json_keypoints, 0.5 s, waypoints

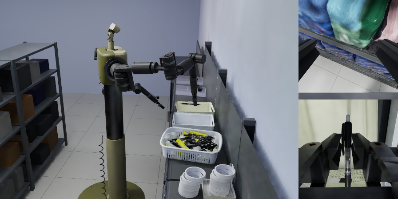R 563 -381 125, 19 12 -97, -41 -89 -19, 14. L 596 413 -206, 73 1 -69, 1 -100 0, 78. Base. Camera -281 -2134 849, 26 90 -34, 96 -28 0
{"right": {"points": [539.7, -395.5, 241.4, 569.7, -365.8, 127.8, 555.7, -396.3, 121.3]}, "left": {"points": [509.3, 411.6, -123.6, 597.1, 364.3, -206.3, 595.6, 461.9, -206.1]}, "base": [0.0, 0.0, 0.000]}

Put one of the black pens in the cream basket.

{"right": {"points": [576.6, -320.8, 178.3, 600.2, -296.1, 62.8, 593.8, -314.8, 59.3]}, "left": {"points": [509.4, 411.6, -123.5, 597.2, 364.2, -206.2, 595.7, 461.8, -206.0]}, "base": [0.0, 0.0, 0.004]}
